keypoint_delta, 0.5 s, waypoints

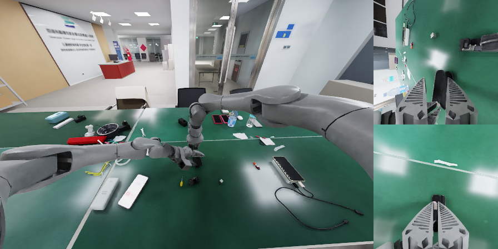R 43 595 510, -2 99 10, 97 0 24, 11. L 80 604 440, 69 66 29, -60 75 -28, 69. Base. Camera 647, 0 58 81, 100 1 0

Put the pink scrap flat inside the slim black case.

R496514503503499504495500501 L499502500497503497502497500 B500500500
